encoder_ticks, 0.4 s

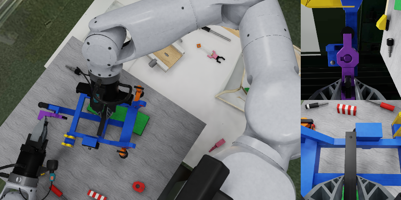R joints -25 -38 8 -104 20 23 67, 326 -58 301, -18 47 -86, 94 35 0, 12. L joints 25 -57 40 -57 27 -22 64, 471 46 256, 35 -94 0, 0 0 -100, 14. Camera 124 22 1240, 13 -19 -97, -83 -56 0
1769,1611,2140,869,2274,2306,2805,12,2338,1403,2498,1395,2354,1796,2775,14

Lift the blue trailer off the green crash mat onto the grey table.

1769,1611,2140,869,2273,2306,2804,0,2339,1392,2494,1402,2347,1796,2769,0
